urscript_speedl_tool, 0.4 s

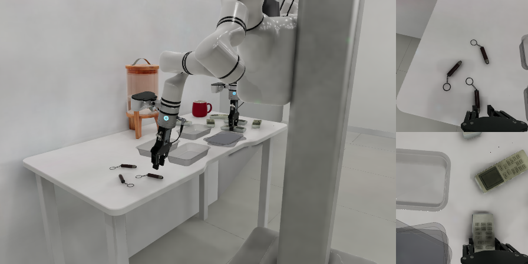R 175 402 1452, 0 100 0, 48 0 88, 43. L -124 371 904, -21 97 12, 43 -2 90, 26. Camera 425, 0 28 96, 100 0 0

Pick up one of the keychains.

speedl(in_tool([0.000, 0.000, 0.000, 0.00, 0.00, 0.00]), a=5) # right
rq_move(131) # right
speedl(in_tool([-0.015, -0.004, 0.010, 0.03, -0.12, 0.02]), a=5) # left
rq_move(153) # left
